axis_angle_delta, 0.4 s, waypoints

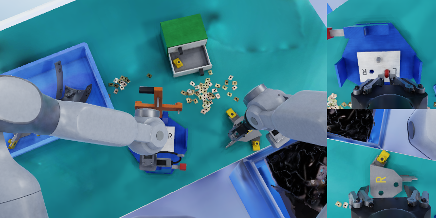R 414 -240 37, 8 4 -100, -59 80 -2, 80. L 402 32 36, 23 -1 -97, 6 100 0, 11. Camera 115 3 1254, 29 0 -96, -2 -100 0

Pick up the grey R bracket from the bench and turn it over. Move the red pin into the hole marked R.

right position: 0.1 0.0 0.4; rotation: 0.04 0.06 1.00 0.1; gripper: 5.8
left position: 0.0 0.1 0.4; rotation: 0.83 0.55 -0.09 0.1; gripper: 0.0
